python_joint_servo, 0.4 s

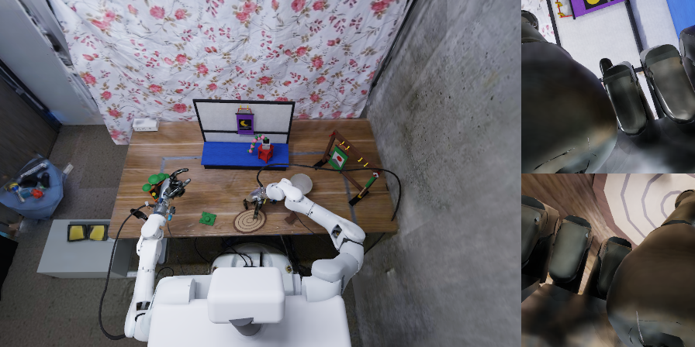R joints -15 -43 -64 -103 -19 -8 51, 432 -4 27, -51 13 -85, -79 -46 40, 68, tips -6 -133 242, -6 -215 242, 9 -149 145, 31 -152 139, 49 -153 126. L joints 81 30 -16 -113 -38 6 -12, 520 284 252, 42 -88 23, 84 28 -47, 72, tips -41 132 229, -42 217 227, -17 158 128, 3 162 122, 21 171 111. Camera -80 -21 1379, 48 -2 -88, -2 -100 1
right.servo_j([-0.265, -0.749, -1.120, -1.799, -0.336, -0.139, 0.882])
right.gripper.move(0.068)
right.move_thumb(-0.006, -0.133, 0.242)
right.move_index(-0.006, -0.215, 0.242)
right.move_middle(0.009, -0.149, 0.145)
right.move_ring(0.031, -0.152, 0.139)
right.move_little(0.049, -0.153, 0.126)
left.servo_j([1.408, 0.522, -0.272, -1.975, -0.664, 0.102, -0.215])
left.gripper.move(0.072)
left.move_thumb(-0.041, 0.132, 0.229)
left.move_index(-0.042, 0.217, 0.227)
left.move_middle(-0.017, 0.158, 0.128)
left.move_ring(0.003, 0.162, 0.122)
left.move_little(0.021, 0.171, 0.111)

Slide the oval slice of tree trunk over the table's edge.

right.servo_j([-0.348, -0.870, -1.103, -1.983, -0.339, -0.200, 0.869])
right.gripper.move(0.070)
right.move_index(-0.006, -0.214, 0.242)
left.gripper.move(0.073)
